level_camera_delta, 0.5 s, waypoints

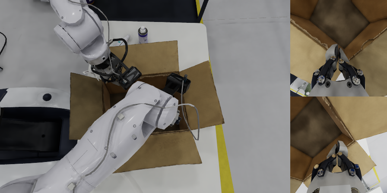R 91 618 145, 31 94 13, 83 -20 -52, 0. L -91 609 266, 31 93 -21, -69 7 -72, 0. Camera 813, 0 94 33, 100 0 0

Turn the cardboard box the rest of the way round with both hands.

R510510503494493498500 L490515493505497505500
